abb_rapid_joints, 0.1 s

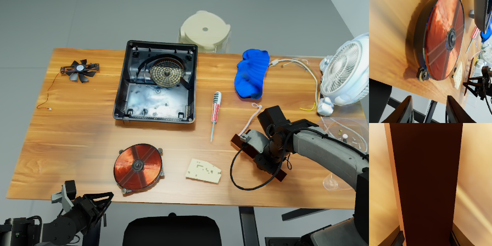R joints 19 96 54 -46 1 -30, 261 -312 18, 3 0 -100, 75 -66 2, 37. L joints -80 57 8 12 -30 -111, 130 162 62, 62 -59 -52, 38 -36 85, 31. Camera -1 -29 818, 45 -3 -89, 1 -100 4
T_ROB_R: MoveAbsJ [19.0,95.9,53.6,-46.1,0.7,-29.9], vmax, fine, tool0;
T_ROB_R: g_MoveTo 36.5;
T_ROB_L: MoveAbsJ [-79.6,56.7,7.8,11.9,-30.4,-110.8], vmax, fine, tool0;
T_ROB_L: g_MoveTo 30.9;

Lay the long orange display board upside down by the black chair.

T_ROB_R: g_MoveTo 0.0;
T_ROB_L: MoveAbsJ [-78.8,63.9,6.1,22.8,-29.7,-109.4], vmax, fine, tool0;
T_ROB_L: g_MoveTo 31.8;
